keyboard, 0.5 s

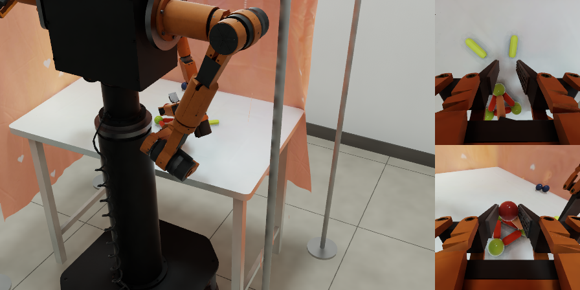R -179 968 1715, -35 46 82, 90 -8 43, 34. L -68 985 1750, 22 97 -6, 35 -13 -93, 31. Camera 1056, 0 55 84, 100 0 0

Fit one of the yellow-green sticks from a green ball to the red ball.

R> x5 L> d28 f3 s7 i10 e5 l7
